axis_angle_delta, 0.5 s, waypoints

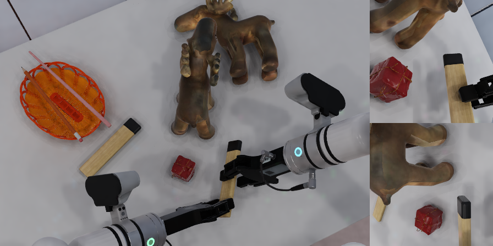R 293 -103 66, 22 57 -79, -49 -64 -59, 34. L 264 -59 63, -2 -84 -54, -38 -49 78, 28. Camera 141 74 1002, 29 -15 -95, -46 -89 0

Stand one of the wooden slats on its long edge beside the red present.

right position: 0.2 0.3 -0.4; rotation: -0.29 -0.83 -0.48 0.1; gripper: 1.8
left position: 0.0 0.1 0.0; rotation: -0.22 0.79 0.57 0.2; gripper: 2.2
